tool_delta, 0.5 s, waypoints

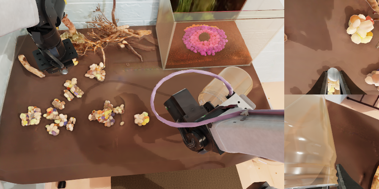R 254 509 207, 67 55 50, 60 0 -80, 8. L -214 512 347, -4 100 7, 86 0 50, 13. Camera 554, 4 88 47, 100 -4 0

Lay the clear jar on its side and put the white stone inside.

R500500500499499500539 L495500476501500501487
